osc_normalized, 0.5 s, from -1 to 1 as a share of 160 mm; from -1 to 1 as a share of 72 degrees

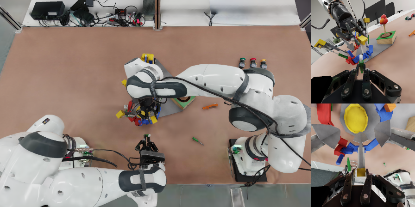R 147 39 176, -56 -26 -78, 45 -90 -2, 37. L 51 76 117, 92 5 -40, -12 -91 -39, 14. Camera -83 20 1058, 34 0 -94, 0 -100 0

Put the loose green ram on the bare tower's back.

[0.000, -0.001, 0.003, 0.000, 0.000, 0.000, 0.11, 0.000, 0.000, 0.000, 0.000, 0.000, 0.000, 1.00]
